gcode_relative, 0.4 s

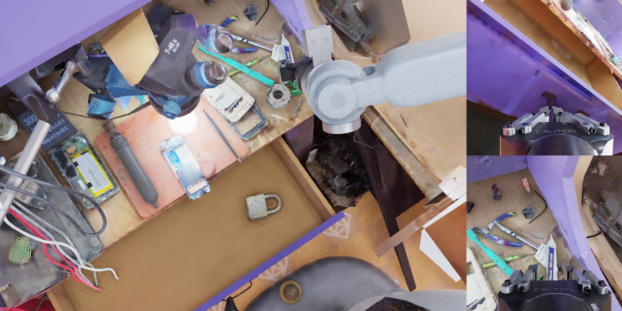R 536 -228 54, 53 -21 -82, -37 -93 0, 38. L 212 139 -78, 78 -42 -46, -1 -74 67, 6. Camera 226 121 1025, 21 -14 -97, -55 -83 0

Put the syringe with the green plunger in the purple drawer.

T1 G91 G1 X0.0 Y-0.3 Z-6.1 A0.1 B0.4 C-0.1 S37.4
T2 G91 G1 X0.0 Y0.0 Z0.0 A0.0 B0.0 C0.0 S0.0
